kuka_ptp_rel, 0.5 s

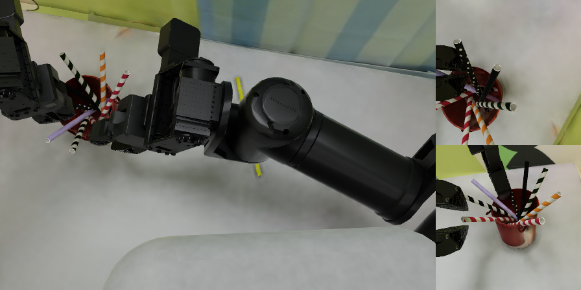R joints -47 -8 74 -96 -142 18 -66, 255 237 155, -15 56 -82, 2 -82 -57, 22. L joints 62 98 33 -122 154 14 58, 290 337 105, 0 0 -100, 48 -88 0, 2. Camera 157 37 887, 18 4 -98, 22 -98 0

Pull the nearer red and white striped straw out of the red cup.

R: PTP_REL {A1 -1.91, A2 1.51, A3 2.50, A4 3.79, A5 -0.06, A6 -0.07, A7 3.05}
R: GRIP(4.9)
L: GRIP(0.0)
